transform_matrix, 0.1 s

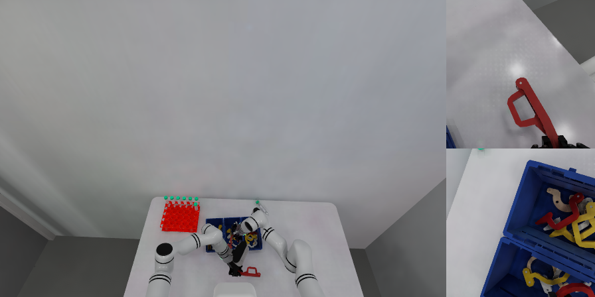R 465 -12 78, 22 24 -95, -87 -38 -30, 10. L 279 -32 73, -22 -38 -90, -86 51 0, 12. Camera -58 28 1317, 68 1 -73, -1 -100 -2
right matrix: 0.436 -0.873 0.217 0.465 -0.890 -0.384 0.244 -0.012 -0.130 -0.300 -0.945 0.078; gripper: 0.010
left matrix: -0.459 -0.860 -0.223 0.279 -0.771 0.510 -0.381 -0.032 0.441 -0.003 -0.897 0.073; gripper: 0.012

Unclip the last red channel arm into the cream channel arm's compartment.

right matrix: 0.433 -0.875 0.216 0.467 -0.892 -0.381 0.244 -0.013 -0.132 -0.298 -0.945 0.072; gripper: 0.000
left matrix: -0.459 -0.860 -0.224 0.279 -0.771 0.510 -0.381 -0.032 0.442 -0.003 -0.897 0.073; gripper: 0.000
